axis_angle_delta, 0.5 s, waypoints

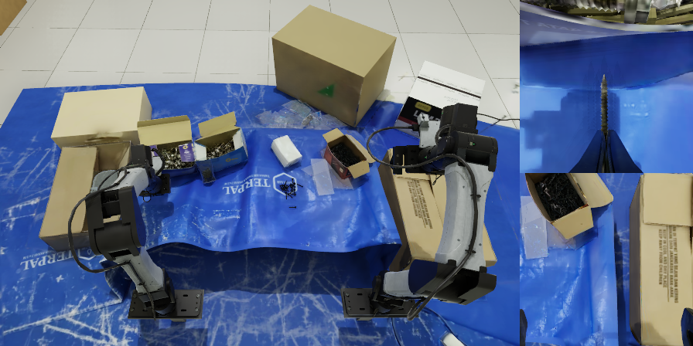R 282 -360 304, 48 0 -88, -2 -100 -1, 98. L 368 376 33, 36 2 -93, 9 -100 1, 3. Camera -185 32 988, 54 0 -84, 0 -100 -1

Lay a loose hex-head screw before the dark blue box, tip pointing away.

right position: 0.0 0.0 0.0
left position: -0.1 0.5 -2.2; rotation: 0.34 0.92 0.18 3.1; gripper: 0.0
